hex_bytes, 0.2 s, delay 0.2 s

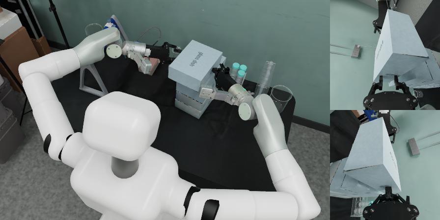R 197 909 785, -40 23 89, 19 -93 33, 0. L 52 915 870, 97 22 3, -20 93 -31, 31. Camera 1255, 0 83 55, 100 0 0

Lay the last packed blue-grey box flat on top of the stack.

7598208737EF7FC7E2FFF7537DE87080E7FF81C8E2
